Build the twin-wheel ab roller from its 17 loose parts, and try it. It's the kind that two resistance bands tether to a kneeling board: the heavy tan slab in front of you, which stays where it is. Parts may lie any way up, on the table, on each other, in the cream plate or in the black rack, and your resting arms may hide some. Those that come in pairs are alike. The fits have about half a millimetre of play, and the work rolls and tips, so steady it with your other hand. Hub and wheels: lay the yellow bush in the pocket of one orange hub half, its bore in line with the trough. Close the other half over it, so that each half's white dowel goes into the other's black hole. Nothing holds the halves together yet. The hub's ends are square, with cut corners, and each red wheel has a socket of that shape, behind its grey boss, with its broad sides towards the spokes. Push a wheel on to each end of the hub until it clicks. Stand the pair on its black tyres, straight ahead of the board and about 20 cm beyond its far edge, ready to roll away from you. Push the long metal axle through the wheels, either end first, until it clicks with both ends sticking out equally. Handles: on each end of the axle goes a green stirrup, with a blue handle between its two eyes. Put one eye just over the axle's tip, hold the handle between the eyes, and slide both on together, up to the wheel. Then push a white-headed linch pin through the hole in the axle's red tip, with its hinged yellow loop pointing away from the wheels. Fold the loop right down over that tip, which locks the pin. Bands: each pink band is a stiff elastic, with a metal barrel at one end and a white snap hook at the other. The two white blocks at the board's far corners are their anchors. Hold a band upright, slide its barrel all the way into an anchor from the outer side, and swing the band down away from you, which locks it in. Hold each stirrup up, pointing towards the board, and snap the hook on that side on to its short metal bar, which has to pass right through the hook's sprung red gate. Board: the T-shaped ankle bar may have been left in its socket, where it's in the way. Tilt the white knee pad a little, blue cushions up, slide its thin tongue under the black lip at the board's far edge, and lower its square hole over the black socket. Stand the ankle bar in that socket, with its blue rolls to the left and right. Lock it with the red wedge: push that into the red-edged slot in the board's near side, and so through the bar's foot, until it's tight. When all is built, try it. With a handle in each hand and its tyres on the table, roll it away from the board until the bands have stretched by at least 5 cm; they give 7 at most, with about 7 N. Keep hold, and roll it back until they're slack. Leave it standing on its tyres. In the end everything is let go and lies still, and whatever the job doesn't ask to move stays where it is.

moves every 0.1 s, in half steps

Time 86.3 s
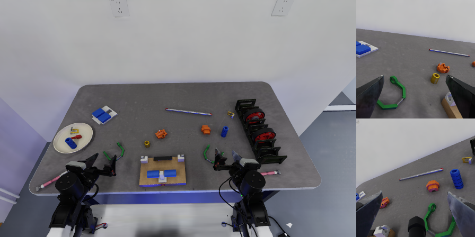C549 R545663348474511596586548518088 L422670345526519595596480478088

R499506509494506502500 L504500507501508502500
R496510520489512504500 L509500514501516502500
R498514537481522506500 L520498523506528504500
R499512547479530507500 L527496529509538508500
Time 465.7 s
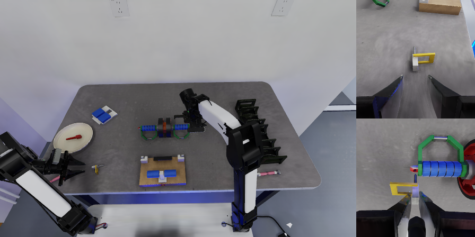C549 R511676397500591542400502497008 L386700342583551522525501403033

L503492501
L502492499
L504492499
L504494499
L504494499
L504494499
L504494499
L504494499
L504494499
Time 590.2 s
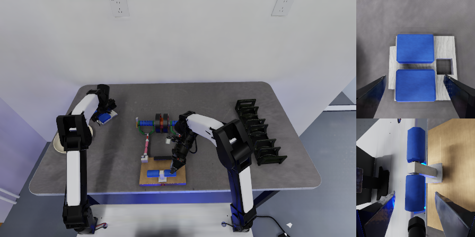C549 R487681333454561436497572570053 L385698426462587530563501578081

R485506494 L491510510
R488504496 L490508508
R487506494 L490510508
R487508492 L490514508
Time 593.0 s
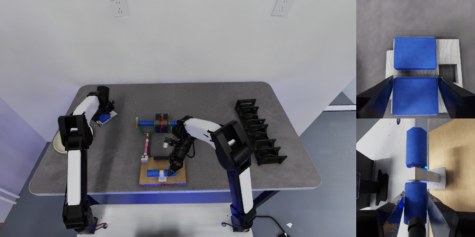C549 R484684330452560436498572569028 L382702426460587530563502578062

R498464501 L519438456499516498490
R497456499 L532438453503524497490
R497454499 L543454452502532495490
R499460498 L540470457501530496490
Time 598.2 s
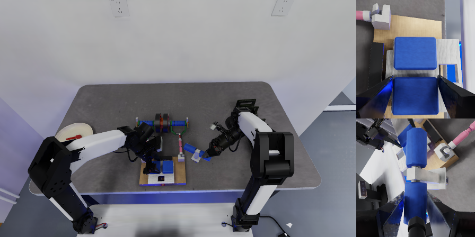C549 R522671345425558470531572562028 L474690338548587487505482402062

R509500489496498495490 L508490487495502491490
R509500489496498493490 L508490487493502492490
R509502489496498493490 L508488487493502492490
R509502489496498493490 L508488487495502491490
R507500489496496495490 L508486487495502491490
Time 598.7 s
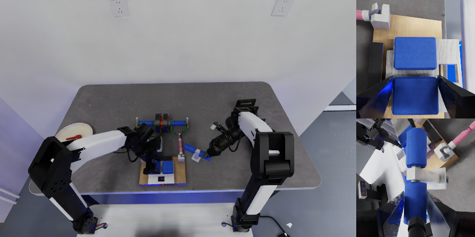C549 R522671345424558470531572562028 L474691338548587487505482402062

R507502489496496493490 L506488487496502493490
R509502489498498494490 L506488487494502494490
R509500489498498494490 L506488487494502494490
R508500491498498494490 L506488487494502494490
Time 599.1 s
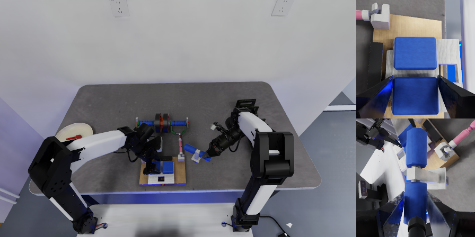C549 R522671344424558470531572562028 L474691338548587486505482402062

R508500491498498494490 L506488487495502491490
R508500491498498494490 L506488487495502491490
R508500491498498494490 L508486487495502491490
R508500491498498494490 L508486487496502493490
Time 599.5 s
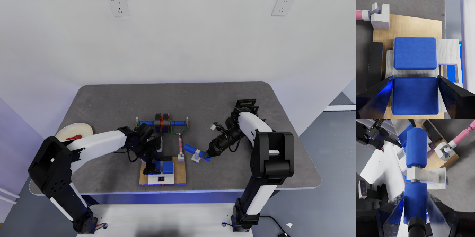C549 R522671344425558470531572562028 L474691338548587486505482402062

R508500491498498494490 L506486487496502493490
R508500491498498494490 L506486487496502493490
R504500494 L507486489494502494490
R503500497 L507486489494502494490
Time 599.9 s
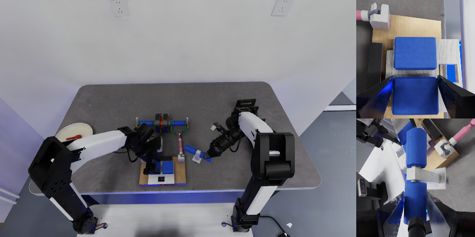C549 R523671343426560469532572562028 L474691337548587486504482402062

L506488487495502491490
L504490488495502491490
L506488487495502491490
L507486489495502491490
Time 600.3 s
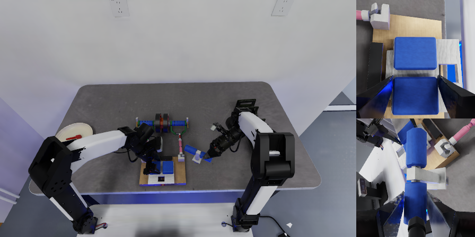C549 R523671343426560469532572562028 L474691338548587486504482402062

L507486489493502492490
L507486489493502492490
L506486487496502493490
L506488487496502493490
L506488487494502494490
L506488487496500493490
L506488487496500493490
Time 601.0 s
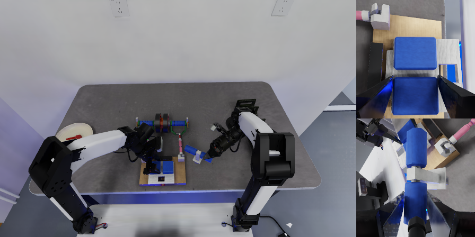C549 R523671343426560469532572562028 L474691338548587486504482402062

L507488489496502493490
L507486489496502493490
L506486487496502493490
L506488487494502494490
L506488487494502494490
L507486489496502493490
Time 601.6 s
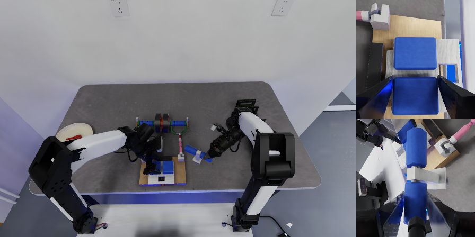C549 R523671343426560469532572562028 L474691337548586486504482402062

L507488489496502493490
L507488489496502493490
L507490489496502493490
L509494489496502493490
L509500489496502493490
L509504489496502493490
L509506489494502496490
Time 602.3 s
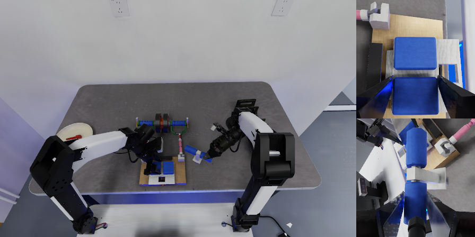C549 R523671343426560469532572562028 L475692338548586486504482402062

L508506491494502496490
L506504492496500493490
L503506490496500495490
L501504489494500496490
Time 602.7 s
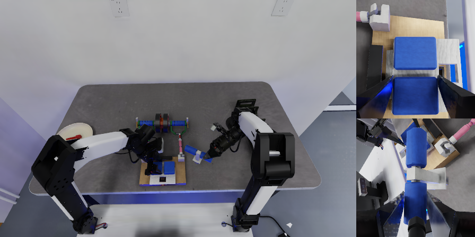C549 R523671343426560469532572562028 L475693338550586487504483402062

L501502489495500498490
L501502491495500498490
L501502496495500498490
L500502500495500498490
L499502504495500498490
L499504509
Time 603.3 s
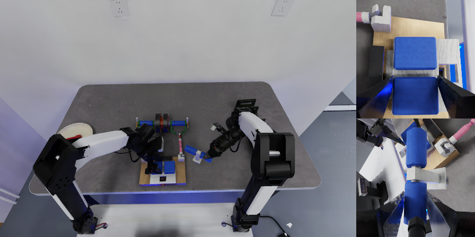C549 R523671343426560469532572562028 L476693339551585485504480402062

L498504511
L498504511
L496504514
L496504512503500501490
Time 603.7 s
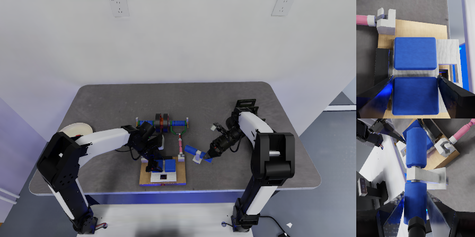C549 R523671343426560469532572562028 L476693341551584484503480402062

L493504511
L494504506
L493504504
L492504503
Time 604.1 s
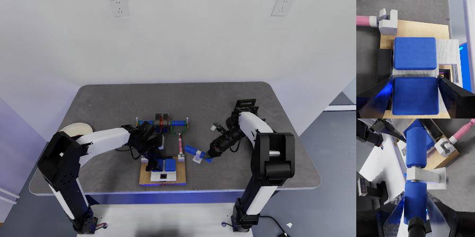C549 R523671343426560469532572562028 L476693341551584484502481402062

L492504503
L492504503
L492504503
L492504503
L494502502
L494502502
L494504502
L494504502
L494502502
L494502502
L494504502
L494504502
L492504501504498501490
L490504501507498502490
L487506500511498502490
L487508498514498504490
